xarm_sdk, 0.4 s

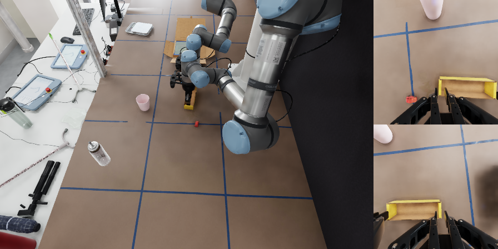R 371 121 64, -1 -5 -100, -12 -99 6, 23. L 393 283 63, 0 5 -100, -10 -99 -5, 23. Camera 372 1111 1020, 2 -57 -82, -100 -3 -1
right.set_servo_cartesian([371.0, 120.9, 64.2, 176.8, 0.2, -6.7])
right.set_gripper_position(220)
left.set_servo_cartesian([392.9, 282.7, 62.8, -177.0, 0.1, -5.8])
left.set_gripper_position(222)

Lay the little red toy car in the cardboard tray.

right.set_servo_cartesian([371.8, 121.2, 66.1, 176.9, 0.2, -6.7])
right.set_gripper_position(224)
left.set_servo_cartesian([388.8, 293.4, 60.3, -177.4, -0.2, 1.4])
left.set_gripper_position(219)
